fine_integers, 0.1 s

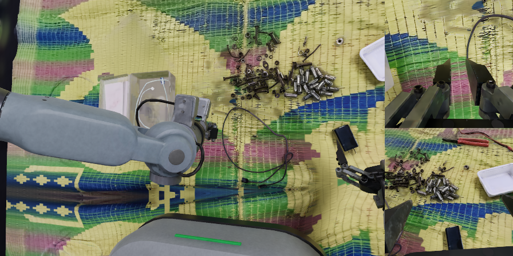R 286 -324 210, 77 22 -60, 27 -96 -1, 101. L 312 24 105, 18 5 -98, -17 -98 -8, 17. Camera 284 -198 850, 2 34 -94, 0 -94 -34
28582,-32374,21047,-26765,-3589,-13433,10140,31187,2364,10493,-30521,2775,-2632,1744

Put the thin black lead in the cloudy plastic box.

28582,-32375,21047,-26765,-3589,-13433,10140,31167,1316,7627,-30848,2804,-2155,1790
